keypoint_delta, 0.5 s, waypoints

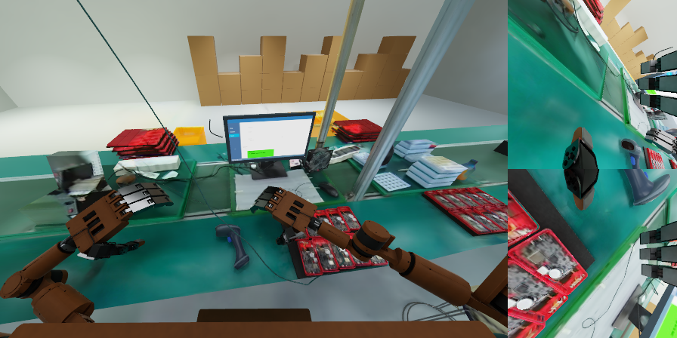R 93 621 393, 5 100 4, 3 4 -100, 114, tips -132 -30 147, -226 -162 111, -203 -194 107, -176 -221 94. L -427 556 355, 1 94 33, -1 -33 94, 121, tips -132 38 143, -217 178 106, -191 208 105, -162 233 93. Base. Camera 672, 0 61 79, 100 0 0

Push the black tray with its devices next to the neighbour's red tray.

R512525492504499500499499499t500500500i501500501m501500501r501501501 L500500500i500500500m500500500r500500500 B500500499
